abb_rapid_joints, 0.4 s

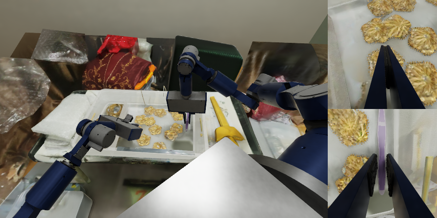R joints -49 50 60 -109 49 125 82, 434 -399 57, 1 -17 -98, -72 -69 11, 13. L joints -123 -123 144 -54 -10 57 1, 556 -187 36, 31 -59 -75, -89 -46 -1, 0. Torso joints 92. Base. Head -35 46. Camera 106 -34 619, 57 -40 -71, -58 -82 -1
T_ROB_R: MoveAbsJ [-48.7,50.4,59.6,-108.5,49.5,125.4,81.6], vmax, fine, tool0;
T_ROB_R: g_MoveTo 13.1;
T_ROB_L: MoveAbsJ [-123.2,-123.1,144.2,-54.1,-10.5,56.9,1.0], vmax, fine, tool0;
T_ROB_L: g_MoveTo 0.0;
Set_torso [92.0];
Set_base [0.0,0.0,0.0];
Set_head [-35.1,45.7];

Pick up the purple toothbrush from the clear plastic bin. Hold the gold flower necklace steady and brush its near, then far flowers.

T_ROB_R: MoveAbsJ [-47.8,51.3,58.8,-110.2,52.1,125.7,77.5], vmax, fine, tool0;
T_ROB_R: g_MoveTo 0.0;
